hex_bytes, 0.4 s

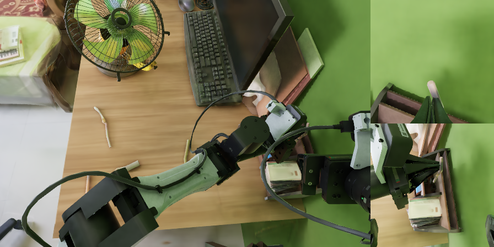R 270 377 113, 10 77 63, 99 -13 0, 98. L 293 487 218, 95 8 31, 32 -28 -90, 3. Camera 675, 3 90 43, 100 -3 0

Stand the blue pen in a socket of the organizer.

8008008008008008000008138027FD7FC80A809FFF
